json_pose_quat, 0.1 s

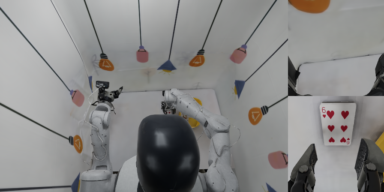R 488 -132 62, 2 0 -100, -1 -100 0, 60. L 556 246 339, 95 -14 -26, -14 -99 2, 120. Camera 15 35 1258, 45 1 -89, -2 -100 -2
{"right": {"position": [0.488, -0.132, 0.062], "rotation": [0.001, -1.000, 0.003, -0.009], "gripper": 0.060}, "left": {"position": [0.556, 0.246, 0.339], "rotation": [0.050, 0.793, -0.050, 0.604], "gripper": 0.120}}

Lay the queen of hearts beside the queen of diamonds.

{"right": {"position": [0.489, -0.152, 0.096], "rotation": [0.000, -1.000, 0.004, -0.013], "gripper": 0.059}}
